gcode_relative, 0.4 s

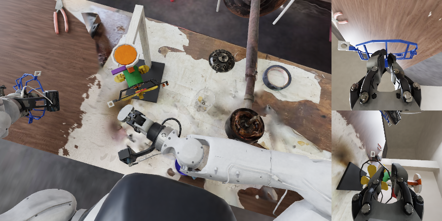R 319 175 257, 29 94 -17, 11 14 98, 16. L 295 540 183, 42 33 -84, -85 -19 -50, 3. Camera 203 4 833, 27 7 -96, 26 -97 0

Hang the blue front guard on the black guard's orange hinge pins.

T1 G91 G1 X-16.0 Y17.0 Z11.9 A5.3 B15.1 C-0.9 S15.1
T2 G91 G1 X2.7 Y-45.9 Z24.4 A-8.6 B-2.0 C14.3 S0.0
